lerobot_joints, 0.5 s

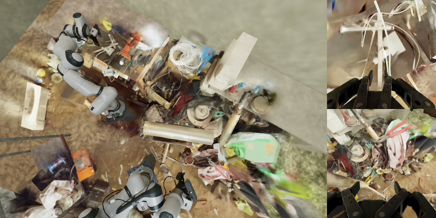R joints -1 -65 -9 -163 -7 126 -5, 346 -422 391, 48 -1 -88, -1 -100 1, 89. L joints -64 -51 137 -84 38 118 66, 71 1070 100, -2 -2 -100, -4 -100 2, 34. Camera 346 -29 1394, 6 13 -99, 91 -41 0
{"right_j1.pos": -1.2, "right_j2.pos": -64.9, "right_j3.pos": -9.4, "right_j4.pos": -163.3, "right_j5.pos": -6.8, "right_j6.pos": 126.5, "right_j7.pos": -5.1, "right_grip.pos": 100, "left_j1.pos": -64.4, "left_j2.pos": -50.8, "left_j3.pos": 137.2, "left_j4.pos": -84.1, "left_j5.pos": 38.4, "left_j6.pos": 118.3, "left_j7.pos": 65.7, "left_grip.pos": 38}

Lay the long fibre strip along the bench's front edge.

{"right_j1.pos": -1.2, "right_j2.pos": -64.9, "right_j3.pos": -9.4, "right_j4.pos": -163.3, "right_j5.pos": -6.8, "right_j6.pos": 126.5, "right_j7.pos": -5.1, "right_grip.pos": 100, "left_j1.pos": -63.0, "left_j2.pos": -55.0, "left_j3.pos": 139.5, "left_j4.pos": -86.0, "left_j5.pos": 41.2, "left_j6.pos": 125.4, "left_j7.pos": 65.7, "left_grip.pos": 38}
